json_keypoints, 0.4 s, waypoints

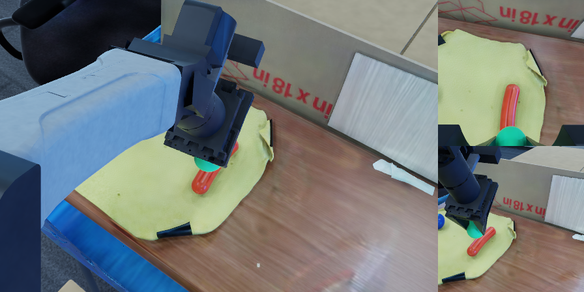R 284 74 73, 50 11 -86, 21 -98 0, 34. Camera 0 -162 591, 48 36 -80, 61 -80 0
{"arm": {"points": [223.3, 61.4, 176.5, 277.8, 100.8, 73.4, 289.3, 47.6, 73.6]}}

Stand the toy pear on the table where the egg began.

{"arm": {"points": [196.0, -16.7, 150.2, 252.8, -4.0, 44.8, 253.6, -24.0, 44.8]}}
